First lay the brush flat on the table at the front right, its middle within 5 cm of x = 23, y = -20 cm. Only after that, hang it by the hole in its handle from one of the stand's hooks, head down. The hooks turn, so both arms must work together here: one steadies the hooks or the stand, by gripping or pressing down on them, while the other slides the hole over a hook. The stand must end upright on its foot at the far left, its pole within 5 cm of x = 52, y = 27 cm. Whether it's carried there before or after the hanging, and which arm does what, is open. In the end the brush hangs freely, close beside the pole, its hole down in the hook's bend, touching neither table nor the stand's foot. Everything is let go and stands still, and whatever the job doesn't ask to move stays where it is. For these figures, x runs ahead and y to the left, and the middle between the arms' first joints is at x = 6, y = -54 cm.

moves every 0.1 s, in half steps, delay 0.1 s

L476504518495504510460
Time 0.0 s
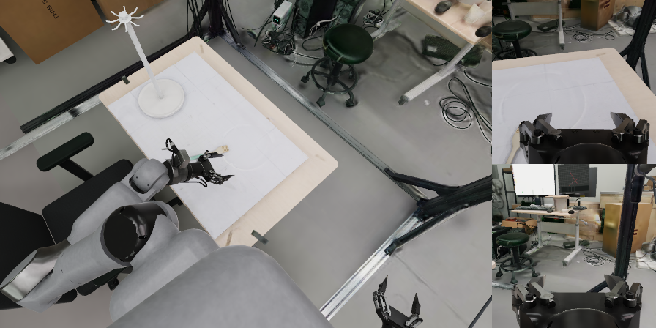C568 R621716243551526582585500447088e510688127 L488724340571560536548496412088e380671242

L452508536492508521460
L458504540497506518463
L457506536497504516482e461448571
L447514537493506519493e455428583
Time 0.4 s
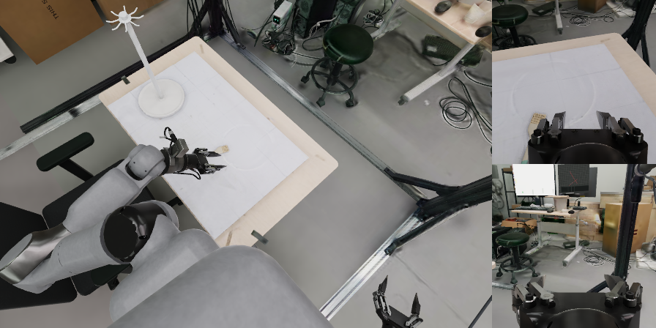C568 R621716243551526582585500447088e510688127 L481725346565570530544497410041e376667253

L444518536494506521500
L446520534495504516500
L441522533495506516500e477432562
L445522532495504516500e477424562
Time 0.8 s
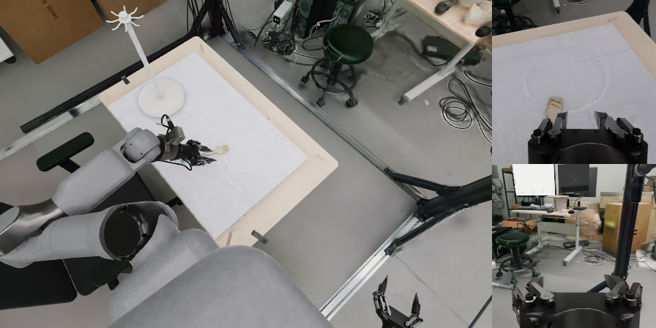C568 R621716243551526582585500447088e510688127 L471729352558578524541498409040e371657264

L444530528495504516500
L447534525496504514500
L451530524497504511500e495450544
L471518513498502507500e495448537
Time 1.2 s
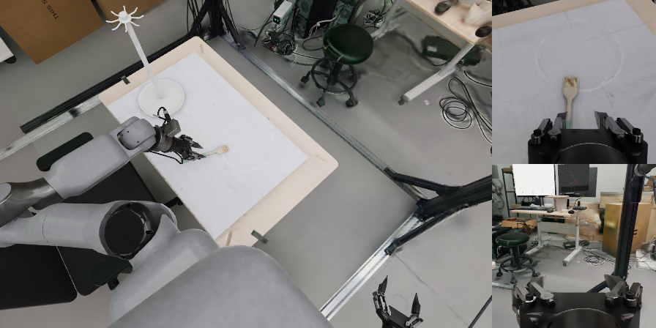C568 R621716243551526582585500447088e510688127 L460735357551584519537499407040e368646275

L473522508498502507500
L479524507497502505500
L481524506497502505500
L485520505e503468529
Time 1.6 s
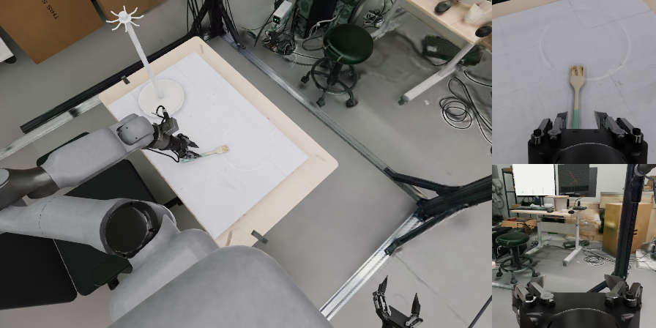C568 R621716243551526582585500447088e510688127 L457738359548586518536499407040e368640280

L489516504499500504500e501462529
L484516503500500506500
L490512501
L490512503499502503500
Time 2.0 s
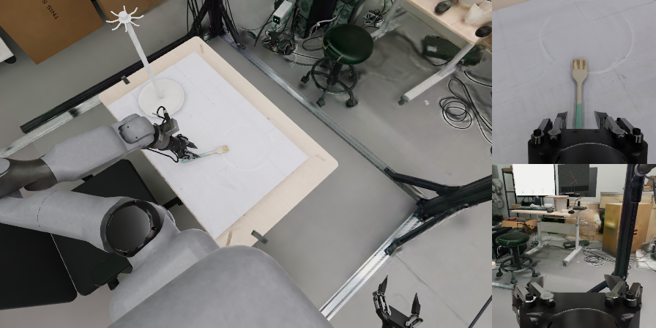C568 R621716243551526582585500447088e510688127 L455741360546587518536500407040e368635285

L490512503e503476524
L491510505e503472524
L490508501
L494502502
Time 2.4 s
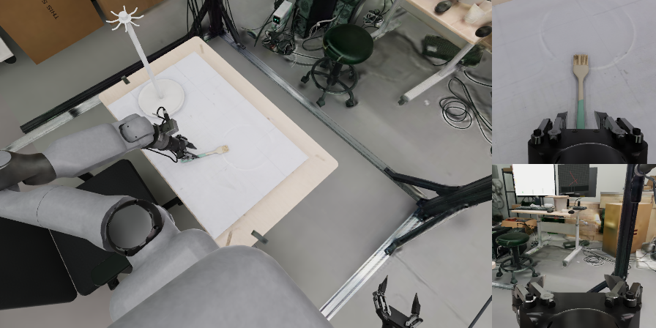C568 R621716243551526582585500447088e510688127 L453743360545588516535500406040e368632287

hold
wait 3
L500506500
L502510499500502500500
L502512499498504501500
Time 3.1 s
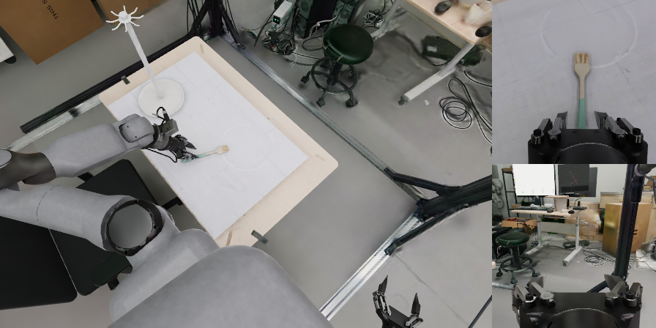C568 R621716243551526582585500447088e510688127 L453744360545588516535500406040e369632288

L503512501e505488522
L502514499500504500500e507486521
L497514497
L496514499
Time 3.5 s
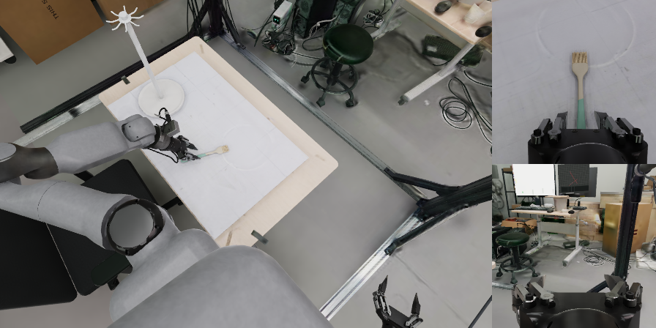C568 R621716243551526582585500447088e510688127 L454746360546588515532499405040e370630292

L497514499
L500512500
L502508499
L503506501
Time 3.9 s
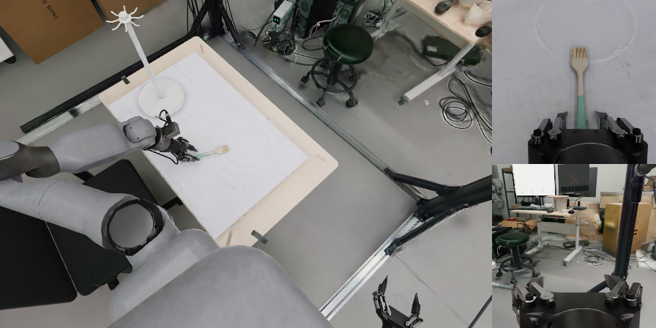C568 R621716243551526582585500447088e510688127 L453749360546588515532499405040e370630293

L500506500
L501504502
L501504502e503492510
L501504502e503492510
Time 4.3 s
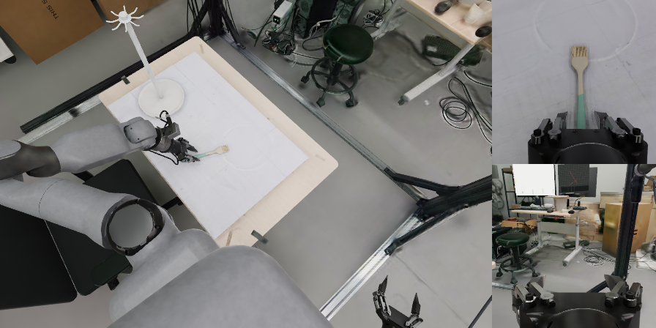C568 R621716243551526582585500447088e510688127 L454750360546588515532499405040e370630294

L497506499
L498506501
L499508498
L500506500
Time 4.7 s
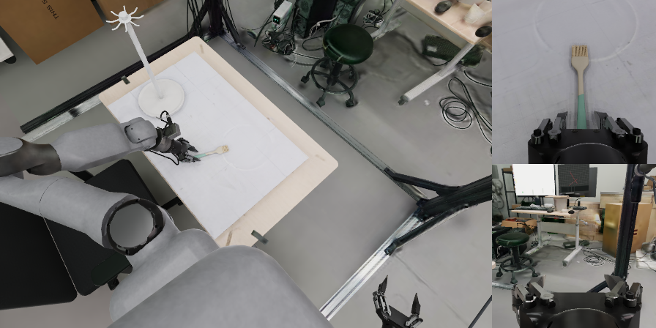C568 R621716243551526582585500447088e510688127 L454750360546588515532499405040e371630295

L500500500
L500500500
hold
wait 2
L500500500500500500486
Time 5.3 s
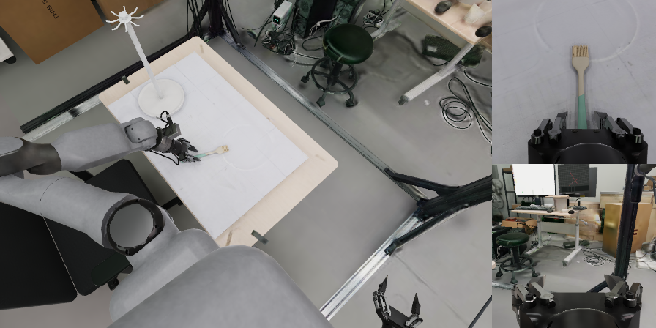C568 R621716243551526582585500447088e510688127 L454751360546588515532499405040e371630295

L500498500501500502486
L500498500501500502464
L502498499502500499471
L502500499500500500485
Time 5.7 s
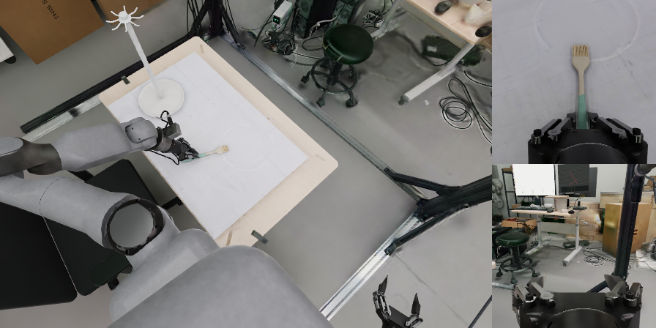C568 R621716243551526582585500447088e510688127 L454750360545588515532500405014e371630295

L499500498500500500489
L500500500500500500489
L500500500500500500489
R480504523499496503460 L503472489500512500490
R462506545495490504460 L504446478500522500490
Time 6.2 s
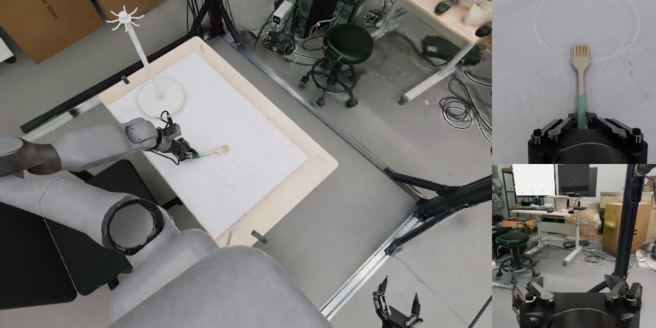C568 R620717244551527582585500447077e511688127 L454749359546588513528499404012e370629294

R462502547497490503463 L504448486502518499490
R467500548497492503481 L505464482502522499490
R463506556497492505492 L506472473500528500490e495504485
R466500552499494503500 L504478478500524500490e495512485
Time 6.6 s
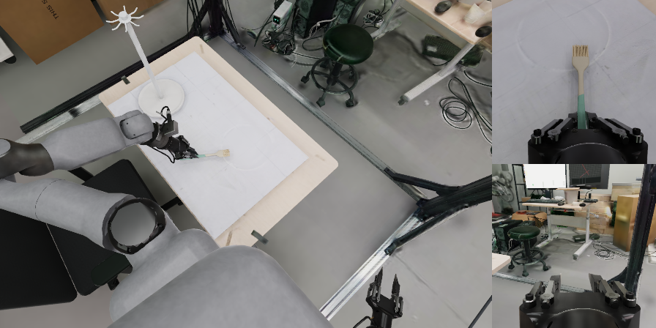C568 R612718254544531584588502453040e513689128 L454741353547588504511499401012e370626291

R468502552497496505500 L509480481501522497490
R464504559498494507500 L509484474502528499490
R470500553501494504500 L505488475500524500490
R470502551499496504500 L507492475500524500490e500510500
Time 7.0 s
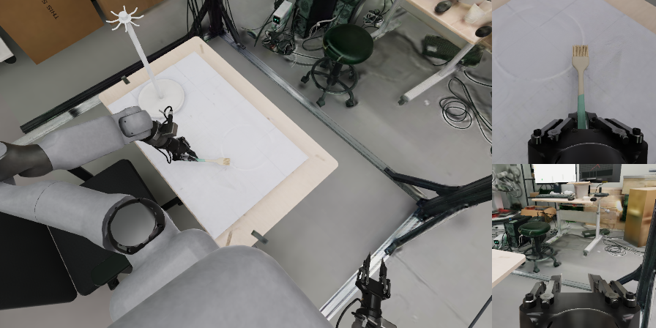C568 R606719265540534585590504456039e516693132 L456737349548588496493500400012e369627290

R466506559497496505500 L508494470500528500490e500516500
R469498554501496504500 L512494477499522498490
R470502551500496506500 L507496477500524500490
R466506559498496507500 L508498472500530500490
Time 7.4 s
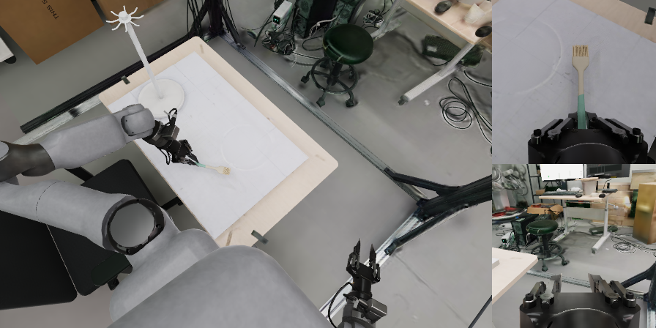C568 R600721275537537585590507458039e519698137 L457736343546588487474499403012e370628292

R469500554 L507500477500524500490
R466502552499496504500e527516521 L507504475500524500490e503510510
R461506556498496507500e535516525 L507506469500528500490e504512511
R467502550499494504500 L511504476499524498490
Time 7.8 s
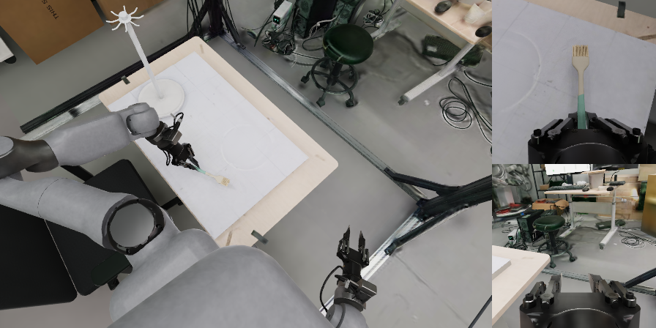C568 R594722285534539585591510459039e522702143 L458737338543588480458499409012e370629294

R465506551497494505500 L511506476500524500490
R463508556495496506500 L508512472500528500490
R463504549 L508510472500524500490
R464504547499496503500e527512527 L506516473500524500490
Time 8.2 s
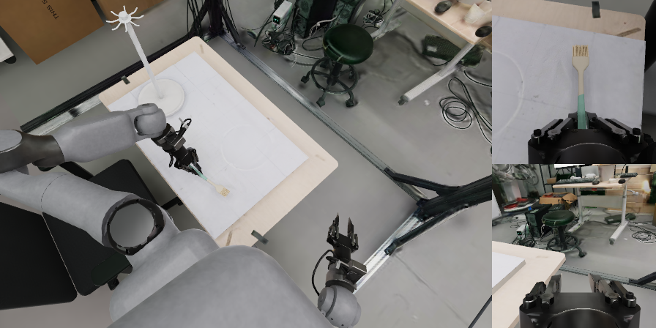C568 R586723295530542586592512462039e526706150 L460738333539588472442500418012e372629299

R464508547497496505500e535510527 L508520470500526500490
R467506544497494503500 L505522475499524503490
R479506525 L503512484498514501490
R483504520499498503500 L501518491500510500490e507508517
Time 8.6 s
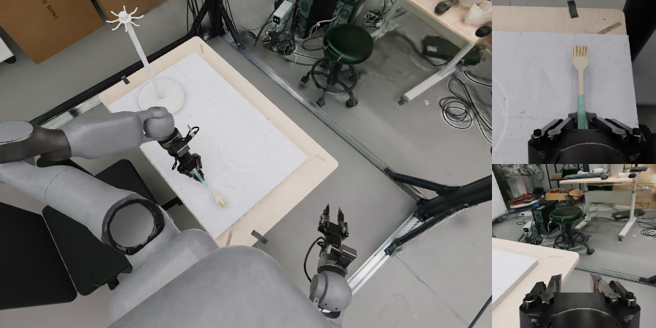C568 R580724304526544586593514465039e530709155 L462741328534588466429500429012e375629305

R483504520e528500510 L500528492500510500490
R484502522499498503500e538498507 L504526492500510500490
R486504517 L501520496500508500490
R489504512 L501516496500506500490
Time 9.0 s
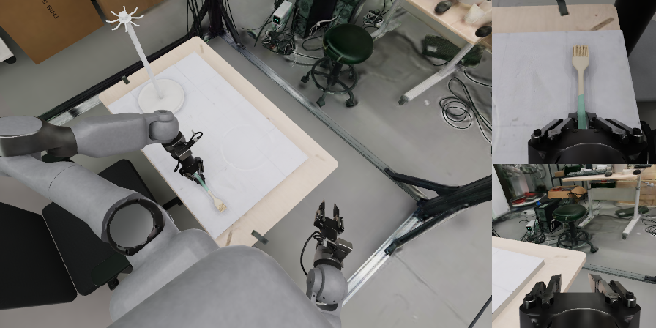C568 R577725308525545586593515466039e534709157 L462746326531588464424500435012e377629309

R488504510498498501500e528496502 L499516498501504502490
R491502511e538494501 L501514496500504500490
R495500510 L499512496500506500490
R490502509 L497514497
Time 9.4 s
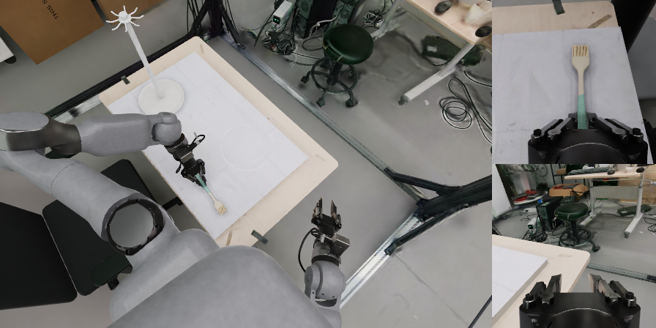C568 R575725310524546586593515466039e539709158 L463748325530588463422500437012e378629312

R494502508498498501500e532494501 L499512498500504500490
R495500506e531492499 L497506499
hold
hold
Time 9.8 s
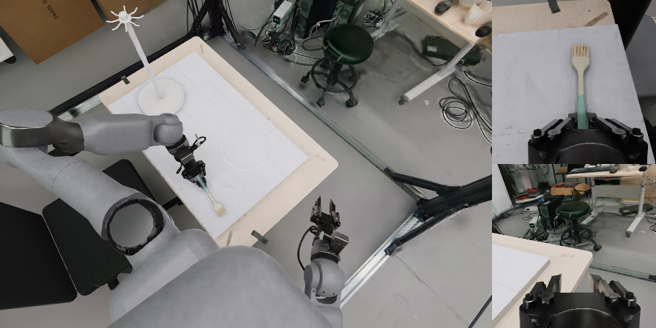C568 R574725311523547585593515467039e543708159 L463750324529588462420500439012e379629314

hold
hold
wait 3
R483504518499498503500 L500500500500500500537
R464508534497494503500 L500500500500500500537
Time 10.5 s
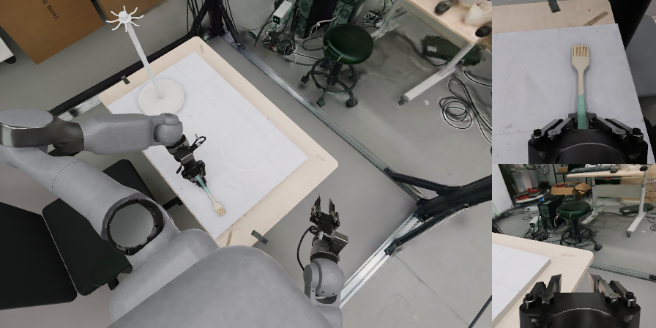C568 R572726312522548585593515467039e544709161 L463750325529588462420500439017e378629312

R456504541497494503500e526506538 L490476516499490496530
R464504534496494501500e537500532 L480452531500482492511
R466504532496494501500 L477446541503478489500
R463506530496494501500 L474452546502476487500
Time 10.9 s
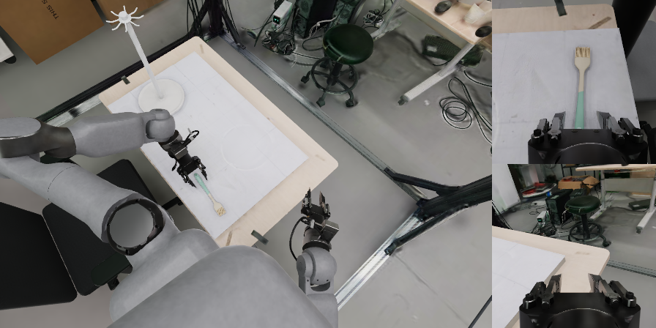C568 R565727319518550584594516471039e548710168 L459743329537586465427503432047e375630304

R454504535496492501500e541496538 L470458551502474487500
R462504533496494501500e551492536 L468464552501476489500
R463504528496492499500 L467464550500476487500
R454506527494490500500 L465464555502474487500
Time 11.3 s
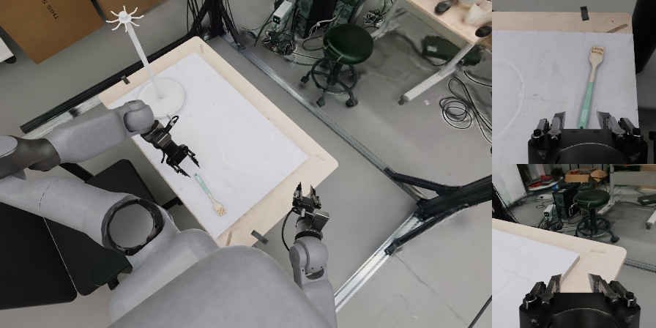C568 R557728325514553584595516474039e553709174 L454736337548582471438509422047e370630294

R454504527494490502500e544488541 L465468551501476489500
R454502527496490499500e547486542 L467468550500476487500
R453504525495490497500 L464464553502476487500
R455504522496490499500 L461468550501476489500
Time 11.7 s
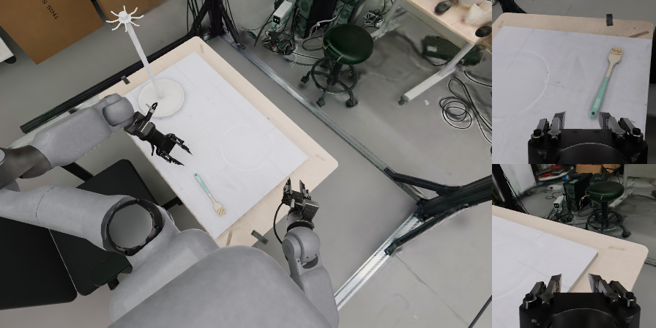C568 R546730331507557582597515481039e562707183 L447728348561577482455515412047e368632286

R452504521494490500500e535484544 L465466551500476487500
R450506520493488498500e543478550 L464464553502476487500
R452500521495488497500 L464466551503476489500
R450504515495488497500 L464464551500476487500
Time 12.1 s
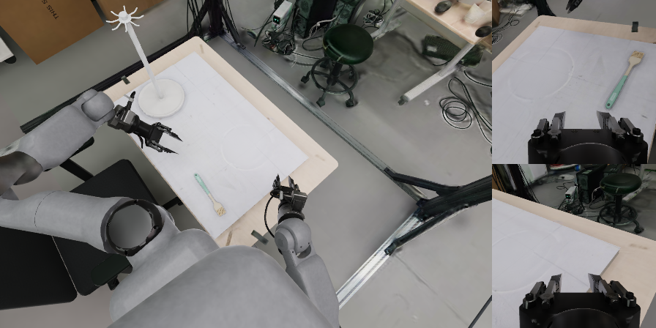C568 R536731334501561580598514488039e567704192 L440721358570571493472519406047e367633281

R447504510495486497500 L462462552500476487500
R448504508495486497500e535474544 L461466550501476489500
R450502507494486495500e533472546 L463464549500476487500
R447502506494486495500 L464462551500476487500
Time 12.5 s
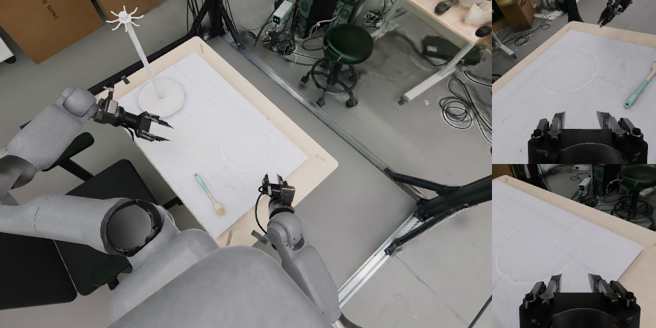C568 R526732336495564577599512497039e572701200 L433713368576564505490520403047e367634279

R447502504495486497500 L461462550501476489500e498492494
R448504500495484497500e526472544 L462460547500476487500e498490494
R449502497494484495500e529466547 L460462548500476487500
R449502499494484495500 L460464548501476489500
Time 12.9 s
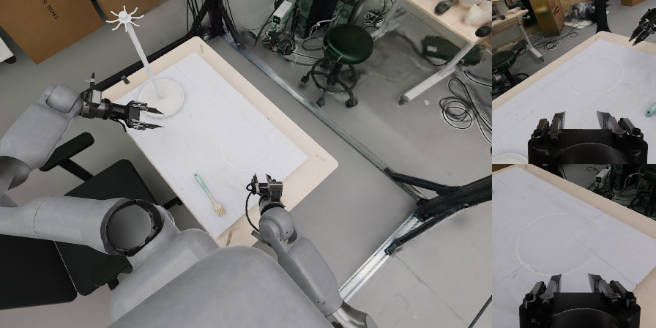C568 R516734335489567573599510506039e576697207 L427706377580558517506520402047e367634278

R448502493496484495500 L461460550501476489500
R448504489496484495500e519468542 L462456552500476487500
R448502487494482495500e522464545 L461456550502476487500
R452498488496482495500 L462456547502476487500
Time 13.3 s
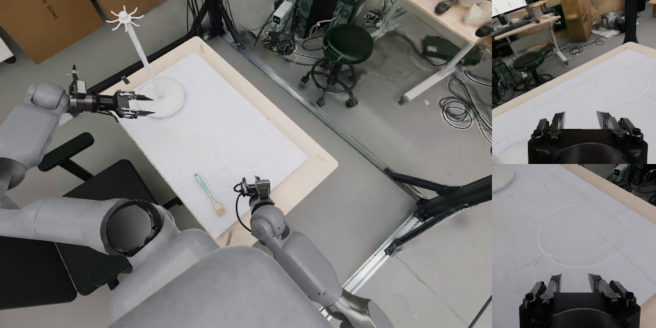C568 R505735333483570569598508517039e579692215 L419698387580551530524519405047e367635277

R451502484496484495500 L462456547500476487500
R448504481496482495500e513468542 L463454549500476487500
R450500482496482495500e516462543 L463454549500476487500
R454500481496482495500 L463454549502476487500
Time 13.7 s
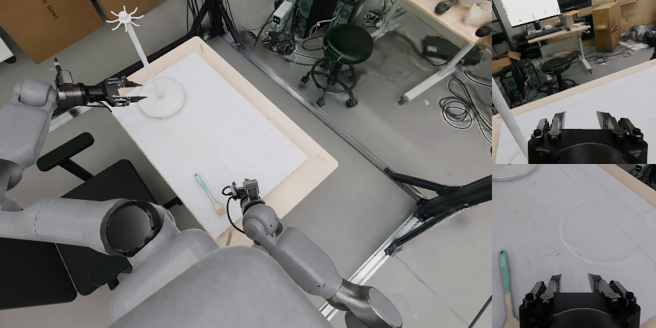C568 R496736330478574564596505528039e581686222 L412689397578544544541516410047e367636276

R452502479497482497500 L462452547502476487500
R469500487499490498500e511464534 L477470528500486492500
R470500484499490498500e514458538 L477470528502486493500
R464502480498484494500 L471460541501480489500
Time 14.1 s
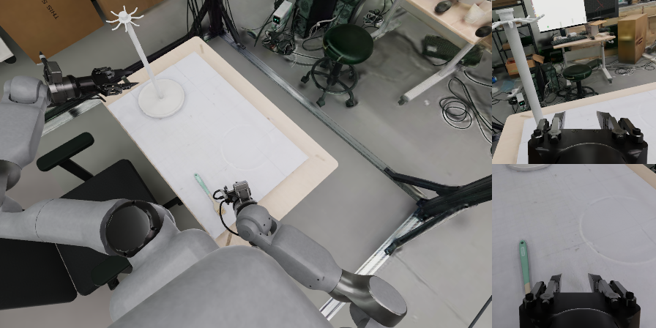C568 R488737326473575560593503537039e583680230 L405681406574538556556512418047e367637276

R456504472496482495500 L466450546500478487500
R471500482497488499500e506462534 L477468528501486491500
R471502482499488498500e509452537 L482468529501486491500
R471506480500484494500 L475458539501480489500
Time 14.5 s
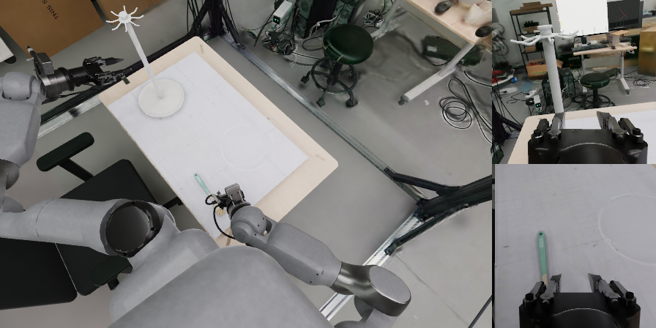C568 R482738322470577556589502545039e584674235 L400674413569533564565509425047e367638276

R459510471497484497500 L473452540501480489500
R474504483497490499500e500460534 L482466529501488491500
R478504484499490498500e502448539 L487474525502490493500
R485504486501490496500 L487476525500488494500
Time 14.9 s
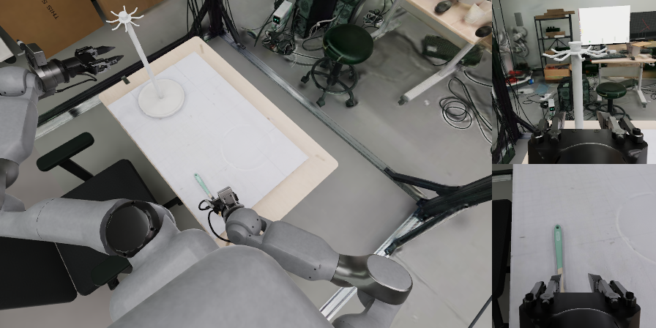C568 R477740318467579552585501553039e583668241 L395667420563529572574504433047e367638277

R480508483497490499500 L492476521500490494500
R481504487498492501500e496470522 L499480517500492494500
R489504493e497466524 L500484515501494496500
R492502494501494497500 L502486512501496497500
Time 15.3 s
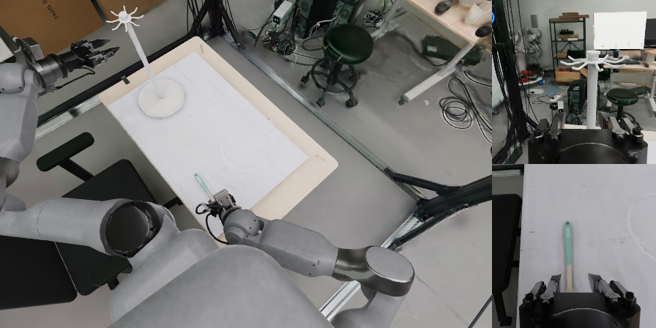C568 R474741315465579550582501557039e583662245 L393663424558527577580501439047e367639277

R489502493 L501488510501496497500
R490500495 L500490508501496496500
R489502493499496498500 L500490508
R489502491e496482514 L500490508501496496500
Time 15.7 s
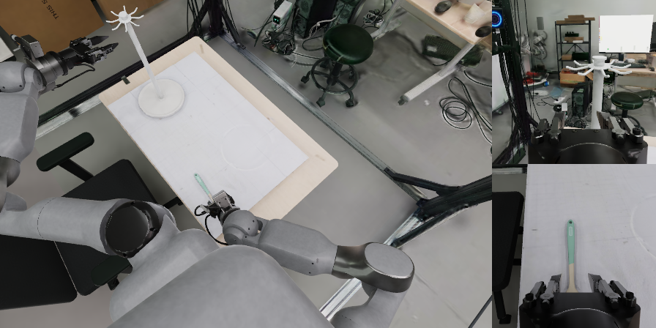C568 R473742314464580549581500559039e582660247 L392662426556526578581500442047e367639278

R492502494500496500500e496482514 L498490507
R497500499 L503494501
R496498499
R496498499
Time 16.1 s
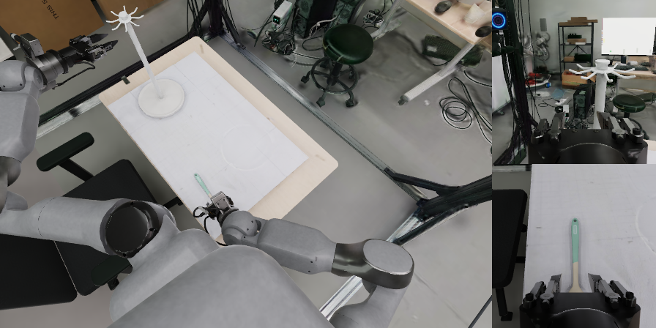C568 R472742313464580548580500560039e582658249 L392661427555525579582500443047e367639278

R496498499
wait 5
R500502500 L504502501
R498504501 L508504500
R498506501 L513504500
R499506503 L513504500
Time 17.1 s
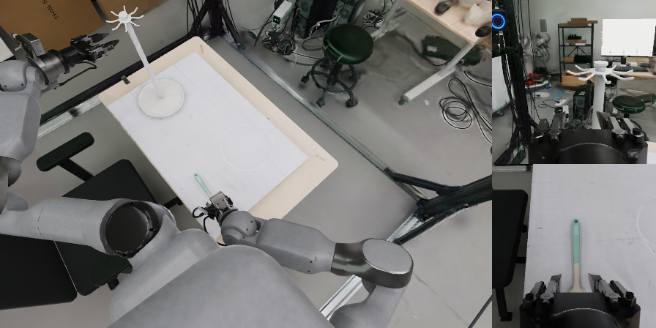C568 R471742313464580548580500560039e582659249 L393660427555524580582499443047e367640278

R501506502 L513506500
R498506501 L513506500
R498506501 L513506500
R498506501501502502500 L513504500
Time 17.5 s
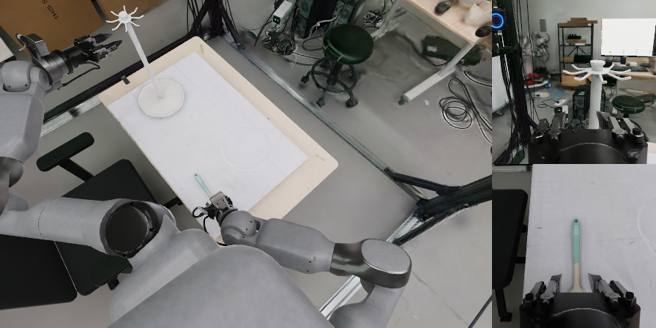C568 R471743313464580548580500560039e581660249 L396661428555524580582499443047e367640278

R501506502 L512506498
R503508501 L512506498
R503508503 L513506500
R503508501 L513504500
